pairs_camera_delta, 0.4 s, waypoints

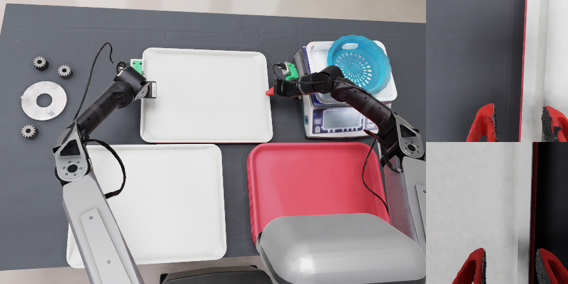R 203 -162 1073, -51 5 86, 85 12 51, 24. L -239 -162 1018, -14 -7 99, 99 0 14, 24. Camera 1010, 13 -27 -95

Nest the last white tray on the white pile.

R: position x=+0 y=-5 z=+9 rotation rx=+0.1 ry=-0.2 rz=-0.2 grip=+1 | L: position x=+5 y=-7 z=+7 rotation rx=+0.3 ry=+0.5 rz=+0.3 grip=+1
